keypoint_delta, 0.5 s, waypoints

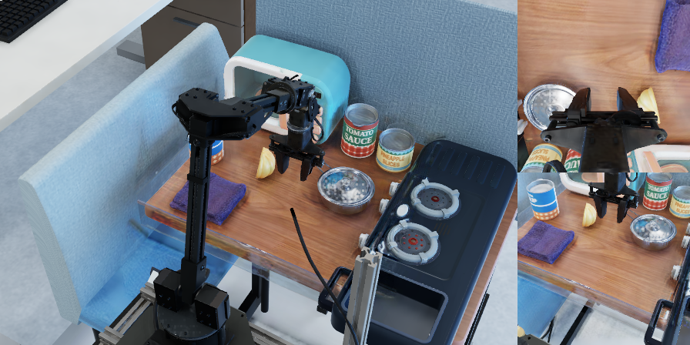R 68 821 903, -2 100 -1, -89 -1 45, 35. Camera 900, 0 68 74, 100 -1 0

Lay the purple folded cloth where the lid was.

R396514487509499495503502503
